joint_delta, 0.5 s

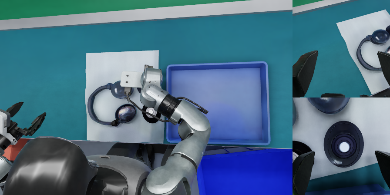R joints -57 -22 51 3 -15 59 66, 263 -25 50, 2 30 -95, 100 -8 0, 78. L joints 16 39 75 -50 -14 77 -84, 154 286 227, 75 -29 -60, -33 -94 3, 82. Camera 155 -192 850, 8 20 -98, 5 -98 -20

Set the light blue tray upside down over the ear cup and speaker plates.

R472386551432506305592499
